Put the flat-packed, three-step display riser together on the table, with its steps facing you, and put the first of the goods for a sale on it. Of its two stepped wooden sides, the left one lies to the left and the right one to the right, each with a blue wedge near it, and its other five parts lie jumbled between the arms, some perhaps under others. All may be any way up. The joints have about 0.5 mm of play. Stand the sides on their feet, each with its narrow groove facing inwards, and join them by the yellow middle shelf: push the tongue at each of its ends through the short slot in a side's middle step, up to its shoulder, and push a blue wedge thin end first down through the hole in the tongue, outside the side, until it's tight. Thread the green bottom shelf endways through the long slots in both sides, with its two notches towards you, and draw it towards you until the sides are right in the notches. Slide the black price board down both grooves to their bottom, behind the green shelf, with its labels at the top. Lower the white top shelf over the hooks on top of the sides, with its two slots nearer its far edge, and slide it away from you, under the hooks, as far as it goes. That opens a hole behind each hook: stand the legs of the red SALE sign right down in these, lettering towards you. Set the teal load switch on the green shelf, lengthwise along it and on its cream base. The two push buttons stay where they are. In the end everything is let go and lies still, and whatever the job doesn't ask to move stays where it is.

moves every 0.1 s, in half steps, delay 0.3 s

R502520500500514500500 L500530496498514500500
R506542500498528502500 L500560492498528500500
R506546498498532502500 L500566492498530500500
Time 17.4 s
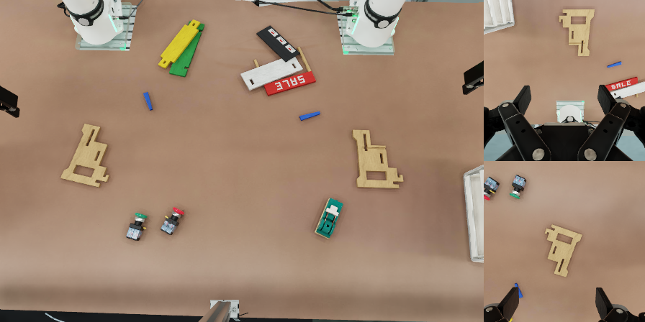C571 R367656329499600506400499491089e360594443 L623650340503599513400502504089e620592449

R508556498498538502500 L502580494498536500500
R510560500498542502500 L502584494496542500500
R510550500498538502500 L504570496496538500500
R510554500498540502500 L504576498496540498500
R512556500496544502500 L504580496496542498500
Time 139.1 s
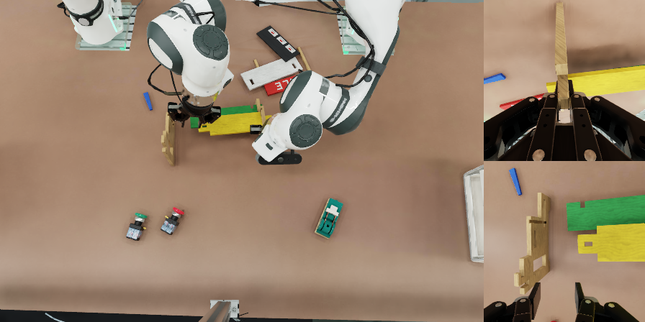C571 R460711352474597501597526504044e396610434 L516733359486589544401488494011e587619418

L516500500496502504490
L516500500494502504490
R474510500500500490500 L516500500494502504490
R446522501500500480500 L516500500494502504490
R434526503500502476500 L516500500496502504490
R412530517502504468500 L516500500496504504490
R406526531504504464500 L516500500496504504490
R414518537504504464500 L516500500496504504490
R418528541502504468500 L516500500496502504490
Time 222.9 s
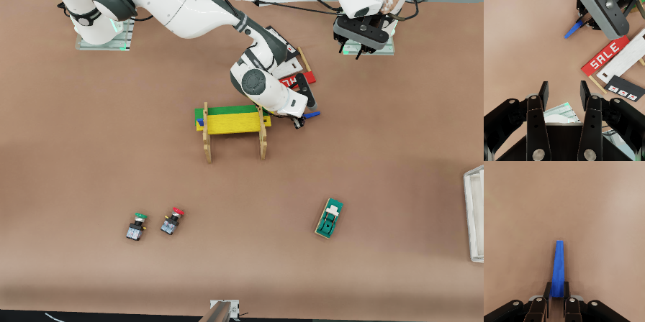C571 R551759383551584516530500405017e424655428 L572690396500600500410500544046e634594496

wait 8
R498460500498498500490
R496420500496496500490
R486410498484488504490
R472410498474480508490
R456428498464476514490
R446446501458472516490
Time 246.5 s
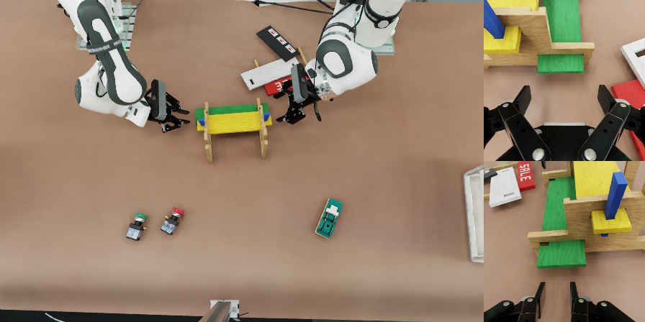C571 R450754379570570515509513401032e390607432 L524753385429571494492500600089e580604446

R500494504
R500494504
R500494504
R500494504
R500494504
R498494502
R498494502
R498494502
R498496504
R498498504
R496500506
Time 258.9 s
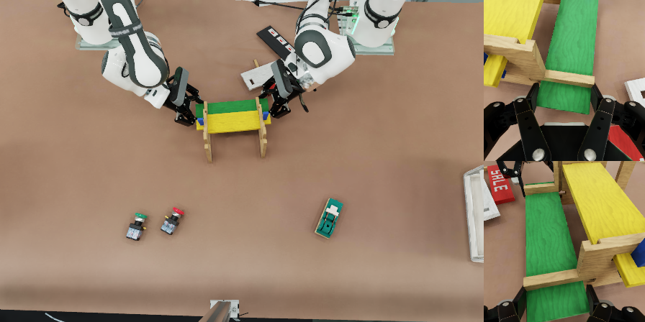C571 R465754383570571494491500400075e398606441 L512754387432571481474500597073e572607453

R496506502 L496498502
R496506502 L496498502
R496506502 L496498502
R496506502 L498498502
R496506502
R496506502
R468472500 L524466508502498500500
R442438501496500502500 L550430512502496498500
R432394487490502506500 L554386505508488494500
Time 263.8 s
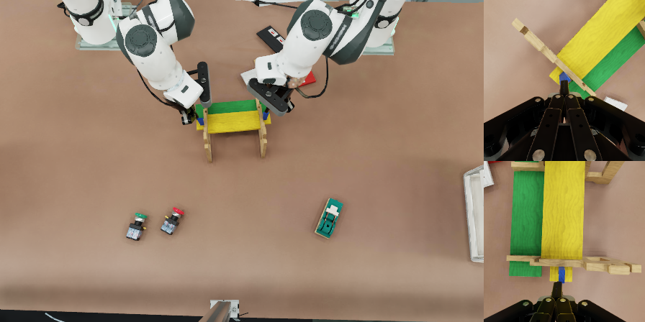C571 R461726366518598503512501401000e387599445 L517724369481598496424488564000e593597449

R520498494500504494500 L494506502
R512500494 L496504500
R504500496
hold
hold
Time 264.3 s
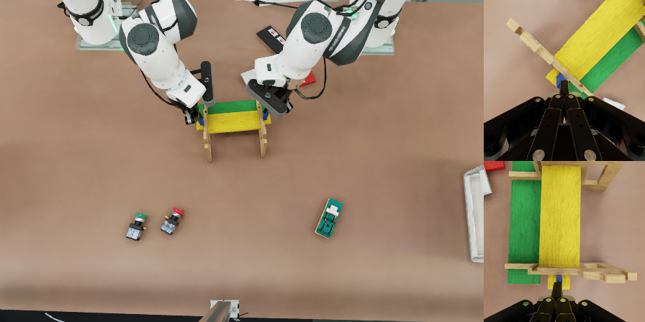C571 R464725365520598502510500400000e388599445 L515725370479598498424485563000e592597449

hold
hold
hold
hold
hold
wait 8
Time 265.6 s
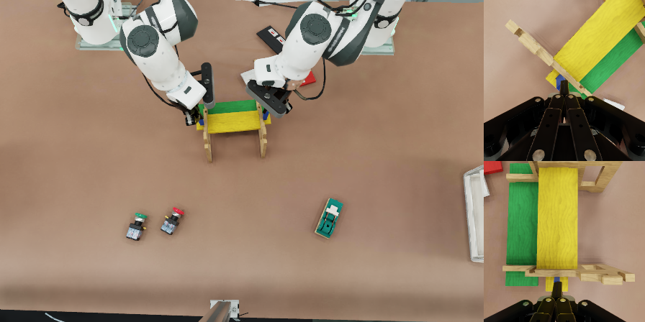C571 R464725364521598502509500400000e388600444 L515725369479598498424485563000e592598449

hold
R498504502 L502502502
R498508502 L502508504
R498514502 L502512504
R498518502 L502518504
R496526502 L502524502
R496532502 L502528502
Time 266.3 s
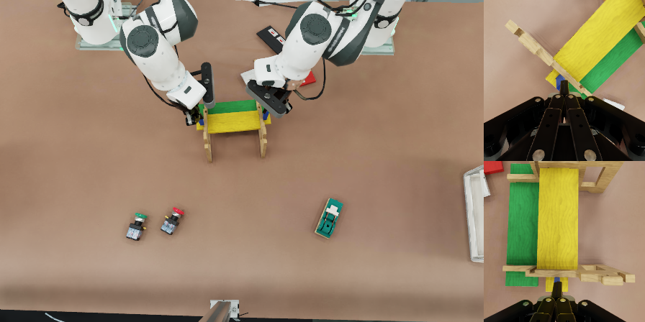C571 R465725364521598502510500400000e388600444 L515725369479598498424485563000e592598449

R494538504 L504536500
R494542504 L504540500
R494546506 L506544500
R492554508 L508550500
R490560510 L508554502
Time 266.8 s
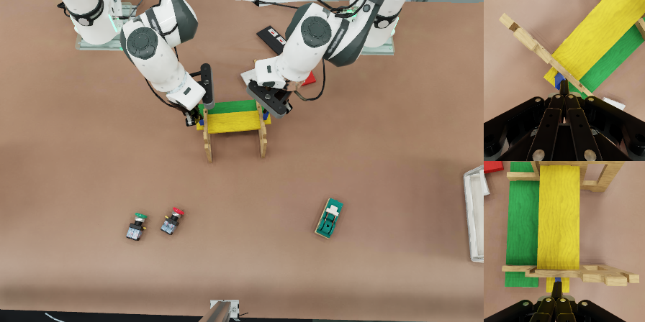C571 R464727365521598502510500400000e388600444 L515727371479598499424484563000e591598449

R490564510 L508560504
R488570512 L510566506496500494500
R488576514502500506500 L512572508496500494500
R486582514502500506500 L512576508496500492500
R486584516502500506500 L514578510498500492500
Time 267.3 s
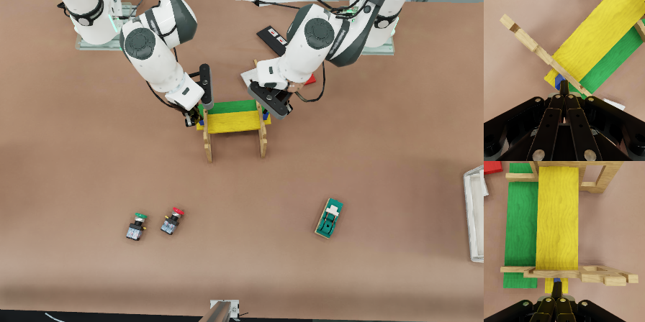C571 R464727364523597501510499400000e388600444 L515728370477597499425483563000e591598448

R486584516502500508500 L512578510498500492500
R486584516502500508500 L512578510500500492500
R486584516502500508500 L514578510500500490500
R486584516502500508500 L514578510500500490500
R486584516502500508500 L514578510500500490500
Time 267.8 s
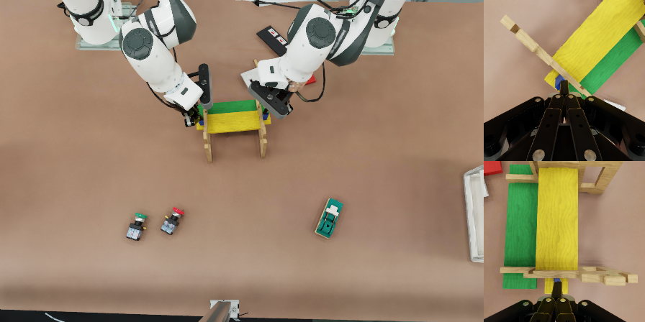C571 R464727364524597501509499400000e388600444 L515728370476597498425482564000e591598449

R486584516502500510500 L514578510500500490500
R486584516502500510500 L514578510500500490500
R486584516502500510500 L514578510500500490500
R490554512502500510500 L508548506500500490500
R496526508502500510500 L504520502500500490500
R498488506502500510500 L502482500500500490500
R500452504502500510500 L500444498500500490500
R510450522502506510500 L518422506500496494500
R516452538500514510500 L536406516500492498500
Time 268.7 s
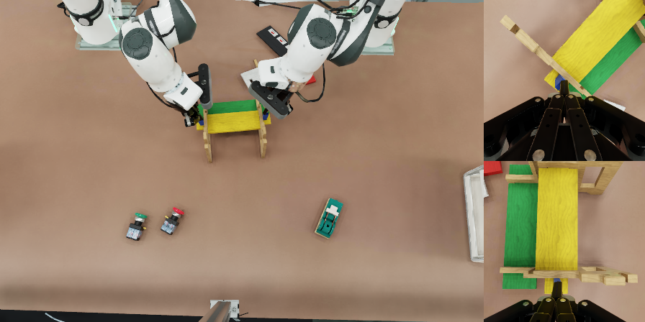C571 R464727364524597501509499400000e388599445 L515728370476597498425482564000e592598449

R519466554500520510500 L556406527502488502500
R521488572498524512500 L574416541502488502500
R521508582498526512500 L584426551504486502500
R521518586498526512500 L587434557504486502500
R509516564496522510500 L570452549504488502500
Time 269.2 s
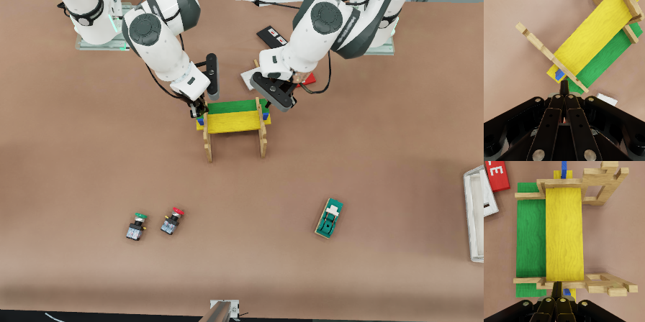C571 R470720369524597502505501400000e387598448 L518716370476597498424483562000e599594452

R509516560494522510500 L572456549502490500500
R511514560494524508500 L578458547502488498500
R517516570494526508500 L586454549502486496500
R513512558494520508500 L570460541502488496500
R515512562494522508540 L574460543502490494500e581502561
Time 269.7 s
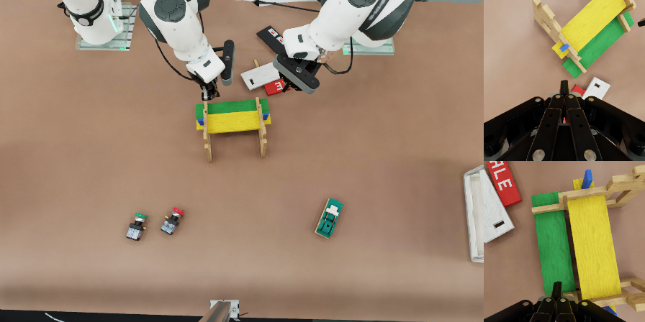C571 R477723384520598500492502400000e388597452 L529705377474596499421479557000e616590460

R517512562494524508540 L578462547500488490500
R523516568494526508540 L588462549500488486500
R517514554494520506540 L572470539498488488500
R519516556494520506540 L576472541498488488500
R521520554494522508540 L582474543498488484500
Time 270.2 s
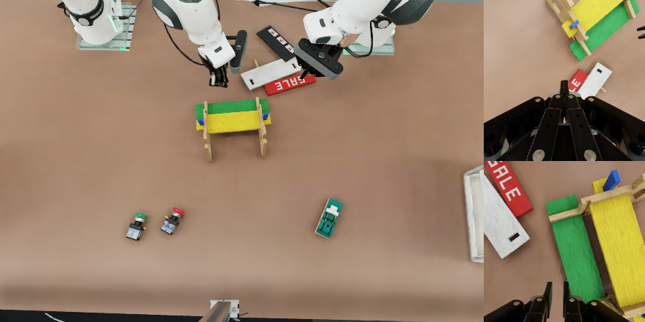C571 R484726397517599498479502402023e390597455 L541698383476597501417479552000e629590469

R527524560492526508533 L592476549498488480500
R522524546492520508519 L576478539498490482500
R526528550492520508506 L578482539496488480500
R530530548492522508500 L584486539496488476500
R537530554492524508500 L594488543496488470500
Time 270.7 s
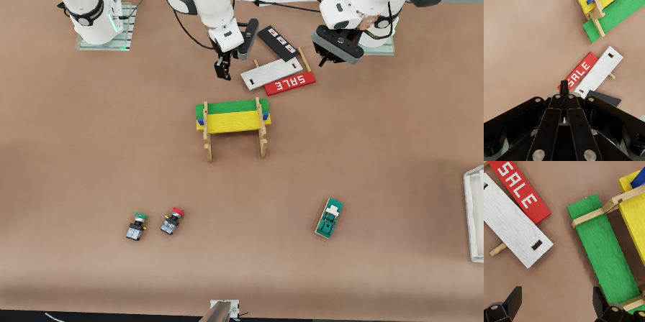C571 R490727411515599497467502406086e392597459 L554693391484599502413485548000e638591479

R534526538492520506500 L578490535496490476500
R540526542492520508500 L554492519494492484500
R542526542492522508500 L532494508492494490500
R546528550492524510500 L522498500492494492500
R538524538490518510500 L518500498494494494500
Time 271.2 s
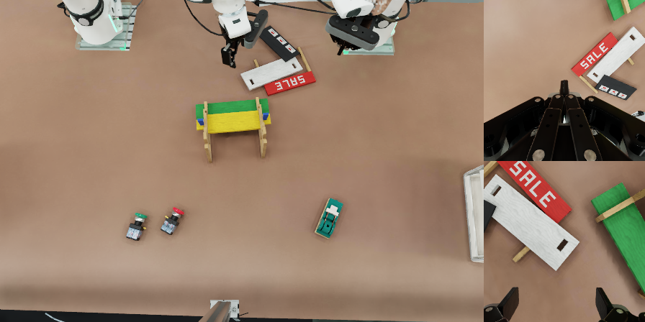C571 R495731424512599496456502410089e396599463 L567691398497600503411496544000e643594487

R538526540490518510500 L516498496494494494500
R540526542490520510500e544528516 L516498496494494494500
R544528550490524510500e548532520 L514498498494496496500
R538524538492520508500 L510498500
R542526546492518508500 L506498502
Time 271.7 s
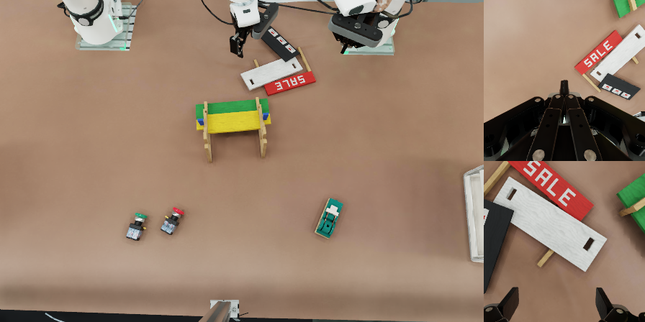C571 R502734437509599496447501415089e402602466 L569691399499600502410498543000e645595489

R544528550492520508500
R549530560492522508500
R540526548492518508500
R542528550492518508500
R546528552492520508500
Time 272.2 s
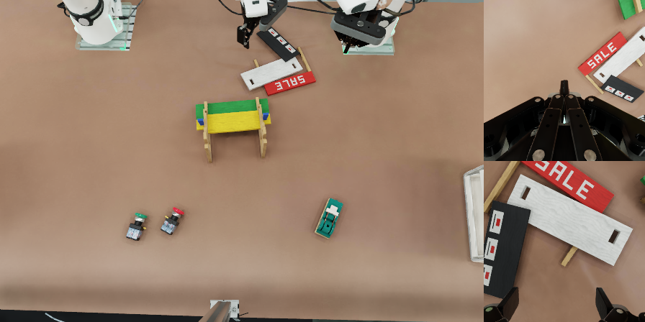C571 R508737448506600495438500422089e407605470 L570690399500600500409500542000e646595490

R549528558492522508500
R544526548492518508500
R540526544494518506500
R536524536494516506500
R532522530494516506500
